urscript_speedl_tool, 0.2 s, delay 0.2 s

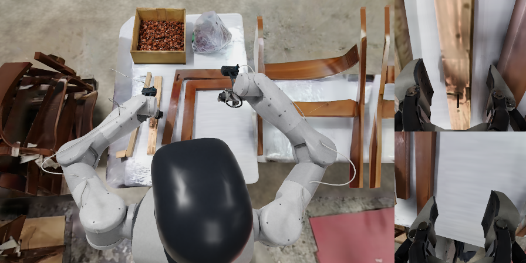R 139 932 529, -25 92 30, 97 22 12, 61. L -200 1106 529, 1 96 27, 100 -1 -3, 73. Camera 1140, 1 93 37, 100 -2 0

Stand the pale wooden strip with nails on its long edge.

speedl(in_tool([-0.033, -0.108, 0.027, 0.44, -0.19, 0.15]), a=5) # right
rq_move(135) # right
speedl(in_tool([-0.003, 0.003, 0.016, 0.00, -0.02, 0.00]), a=5) # left
rq_move(188) # left
